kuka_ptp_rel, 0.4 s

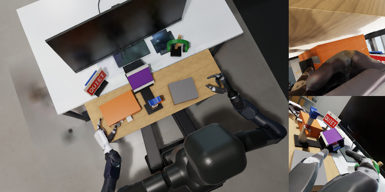R joints 13 -53 12 -21 9 -25 -29, 322 -276 217, 52 85 -8, 73 -40 55, 33, tips 16 91 171, 17 140 186, 0 92 117, -19 97 120, -36 104 117. L joints 3 54 -37 -8 -12 -1 47, 375 310 49, 67 -68 -30, 74 60 29, 85, tips -8 72 167, -6 169 175, 10 97 113, 24 100 112, 41 104 109. Camera 177 167 1456, 18 -8 -98, -44 -90 0

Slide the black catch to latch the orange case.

R: GRIP(39.9)
R: SET_thumb({thumb_x 0.1, thumb_y -0.9, thumb_z 0.3})
L: PTP_REL {A1 -0.03, A2 -0.20, A3 -0.11, A4 -0.31, A5 0.17, A6 0.46, A7 0.17}
L: GRIP(90.2)
